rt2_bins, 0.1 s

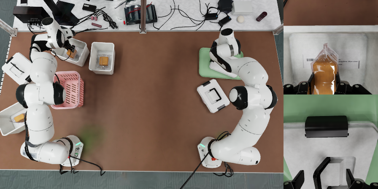R 681 -677 58, -15 -37 -92, 92 -39 1, 77. L 742 577 95, -3 2 -100, -34 -94 0, 39. Camera 142 -3 1302, 19 0 -98, 1 -100 0

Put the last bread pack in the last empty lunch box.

0 130 128 127 128 128 128 34 128 128 125 128 128 128 142
